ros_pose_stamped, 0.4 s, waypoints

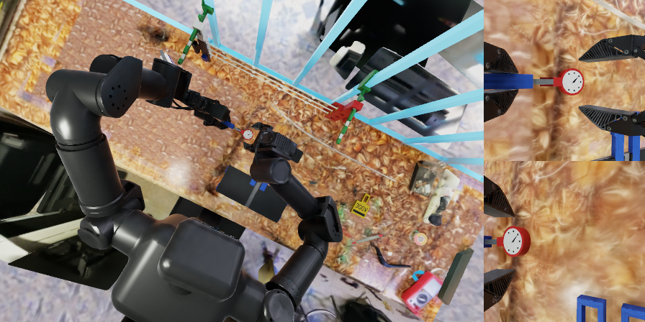R 385 45 41, -3 43 -90, -100 -7 0, 66. L 380 158 29, 4 -50 -86, -100 -7 0, 20. Camera 295 32 996, -1 -1 -100, 52 -86 0
right_pose: {position: {x: 0.3854, y: 0.0447, z: 0.0414}, orientation: {x: -0.713, y: 0.666, z: 0.161, w: 0.150}}
right_gripper: {position: 0.0660}
left_pose: {position: {x: 0.3798, y: 0.1576, z: 0.0292}, orientation: {x: 0.708, y: -0.657, z: 0.190, w: 0.178}}
left_gripper: {position: 0.0198}

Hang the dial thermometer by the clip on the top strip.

right_pose: {position: {x: 0.3865, y: 0.0571, z: 0.0183}, orientation: {x: -0.712, y: 0.666, z: 0.165, w: 0.151}}
left_pose: {position: {x: 0.3797, y: 0.1577, z: 0.0291}, orientation: {x: 0.708, y: -0.657, z: 0.190, w: 0.177}}
left_gripper: {position: 0.0000}
